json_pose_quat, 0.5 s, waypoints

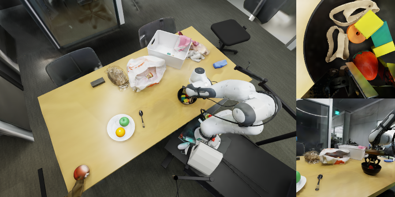R 295 -174 35, 0 0 -100, 95 31 0, 43. Camera 175 538 1194, 28 -35 -89, -78 -63 0
{"arm": {"position": [0.295, -0.174, 0.035], "rotation": [0.000, 0.587, 0.809, 0.000], "gripper": 0.043}}

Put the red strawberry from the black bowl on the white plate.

{"arm": {"position": [0.297, -0.175, 0.074], "rotation": [-0.002, 0.590, 0.808, 0.000], "gripper": 0.003}}
